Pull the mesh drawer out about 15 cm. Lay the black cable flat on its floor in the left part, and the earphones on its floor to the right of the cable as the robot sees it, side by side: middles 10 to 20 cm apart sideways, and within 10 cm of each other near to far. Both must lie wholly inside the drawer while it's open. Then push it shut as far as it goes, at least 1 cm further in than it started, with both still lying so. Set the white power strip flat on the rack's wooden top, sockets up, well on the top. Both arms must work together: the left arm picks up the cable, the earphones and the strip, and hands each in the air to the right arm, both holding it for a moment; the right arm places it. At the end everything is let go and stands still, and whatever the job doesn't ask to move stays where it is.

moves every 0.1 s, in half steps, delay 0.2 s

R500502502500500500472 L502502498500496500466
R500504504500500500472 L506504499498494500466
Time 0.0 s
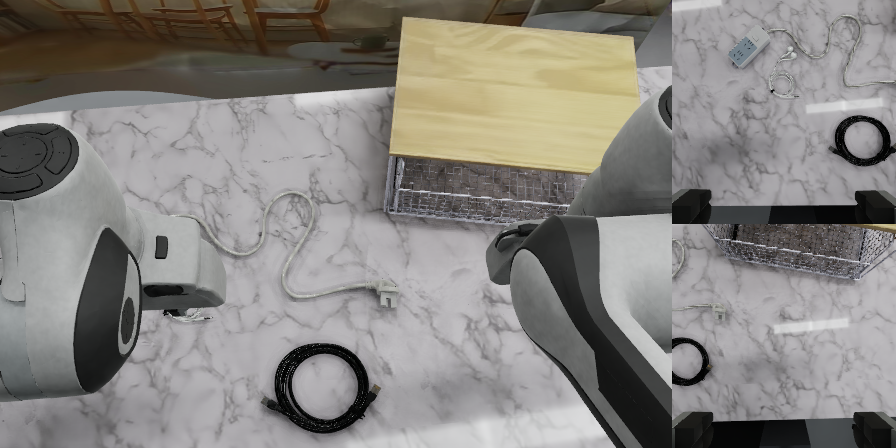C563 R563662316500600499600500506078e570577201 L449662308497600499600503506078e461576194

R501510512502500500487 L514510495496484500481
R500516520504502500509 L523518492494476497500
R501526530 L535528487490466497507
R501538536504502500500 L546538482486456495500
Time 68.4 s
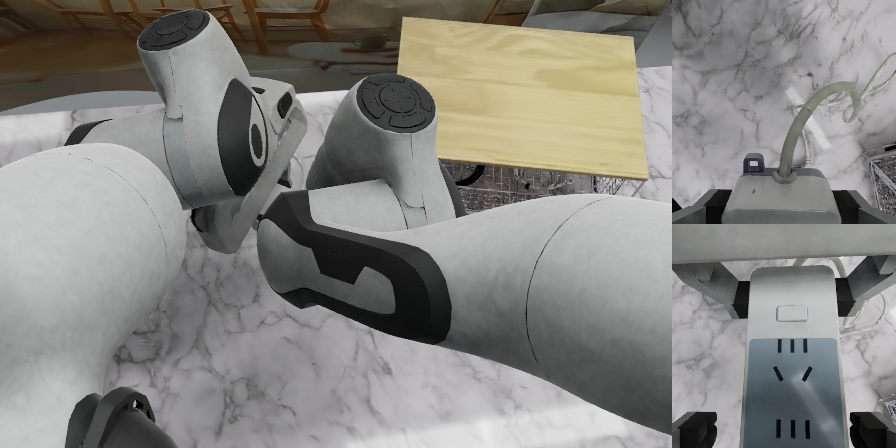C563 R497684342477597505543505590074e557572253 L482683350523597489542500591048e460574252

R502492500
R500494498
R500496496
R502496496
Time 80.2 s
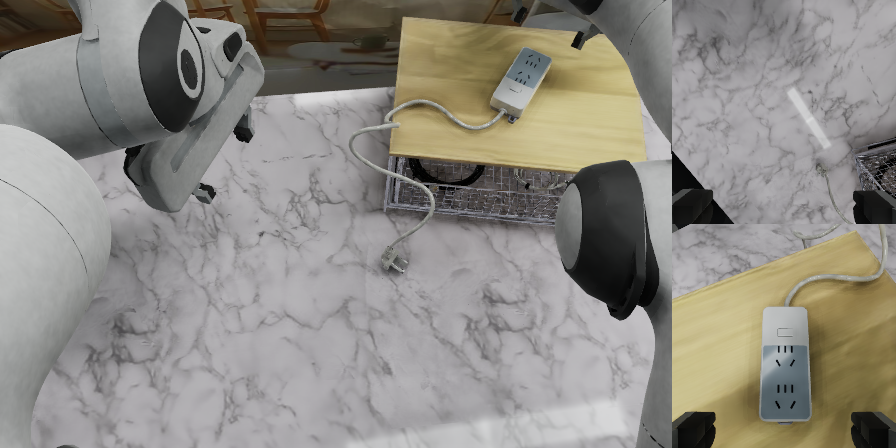C563 R574674414486596478415499552076e571612307 L470662351524596488543501591076e457572244

R495486491
R495488491
R495488491
R497488492
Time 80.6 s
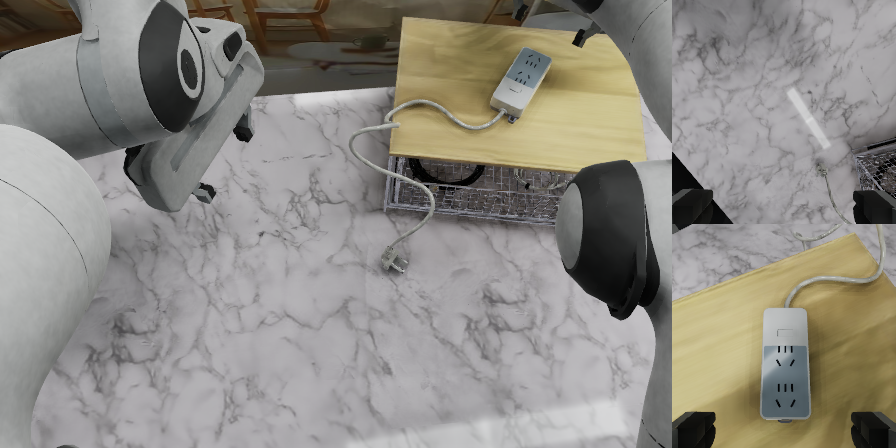C563 R574673414486597478415499553076e571612307 L470662352524597489542500591076e457572244

R497490492
R499494492
R499500492
R501504494
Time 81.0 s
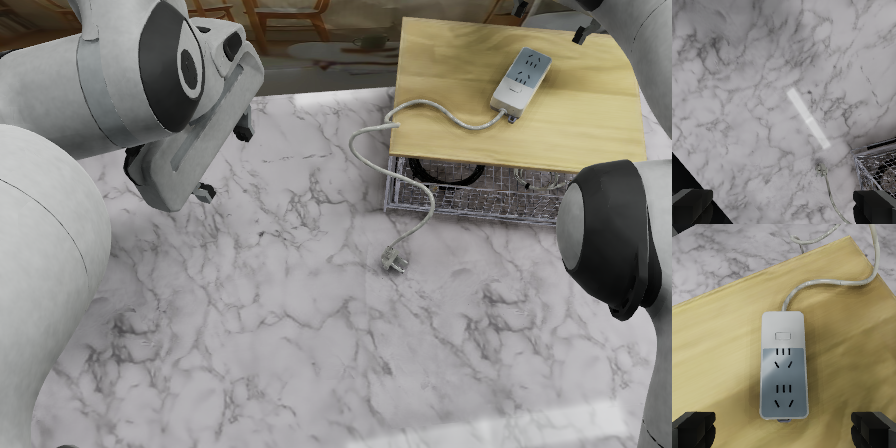C563 R573671413486597478416500554076e571611306 L470662352524597489542500591076e457572244

R500504496
hold
hold
R500500504
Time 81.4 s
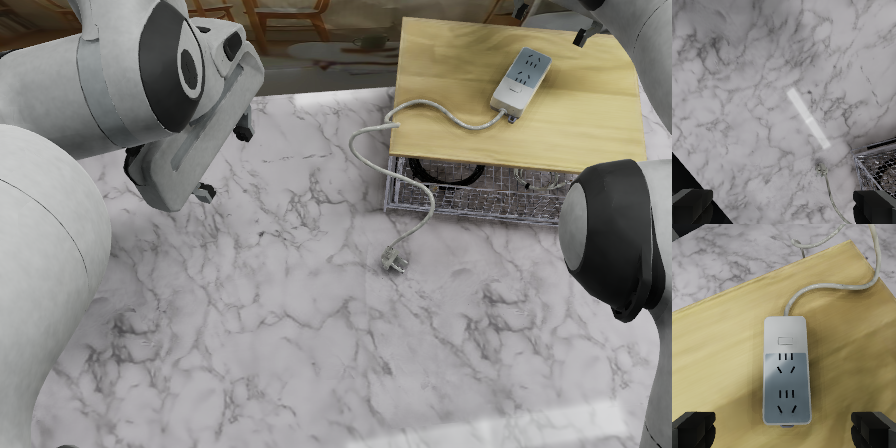C563 R573672412486596477416500554076e571610306 L470662352524597489542500591076e457572244

R499500506
R500500504
hold
hold
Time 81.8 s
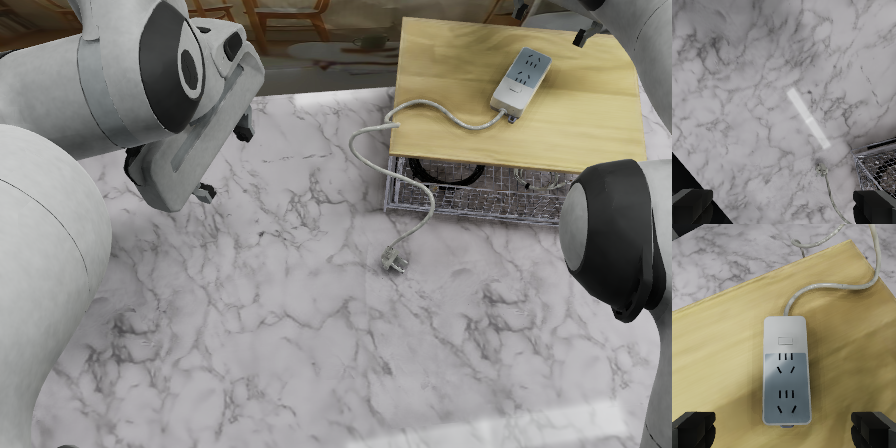C563 R573672412486596478416500554076e571610306 L470662352524597489542500591076e457572244

hold
hold
hold
hold
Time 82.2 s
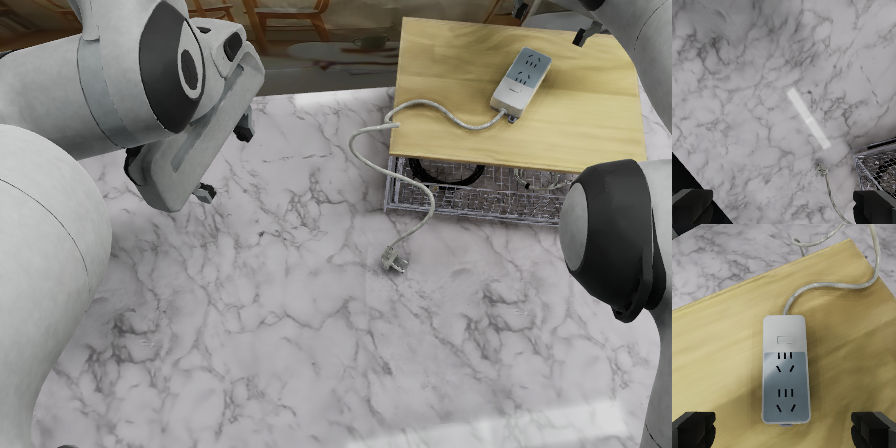C563 R573672413486596478416500554076e571610306 L470662352524597489542500591076e457572244

hold
hold
hold
hold
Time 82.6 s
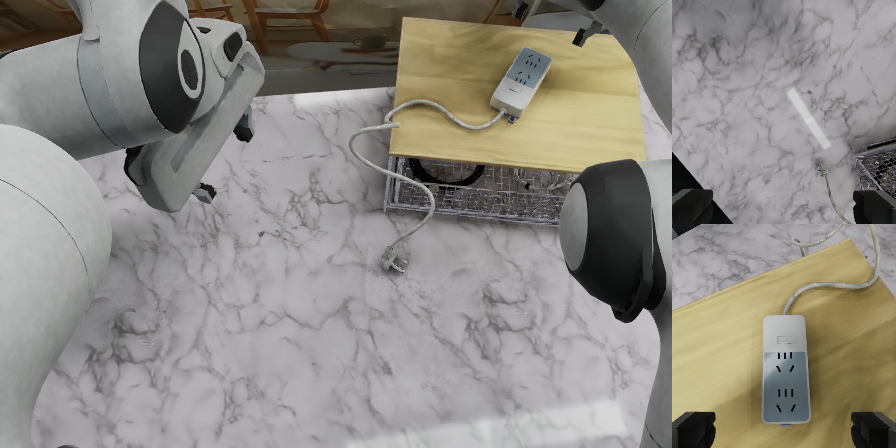C563 R573672413486596478416500554076e571610306 L470662352524597489542500591076e457572244

hold
hold
hold
hold
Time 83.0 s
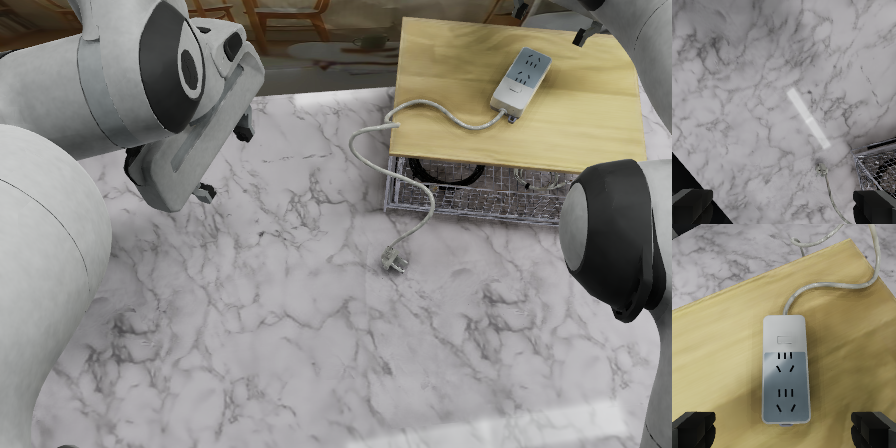C563 R573672413486596478416500554076e571610306 L470662352524597489542500591076e457572244

done
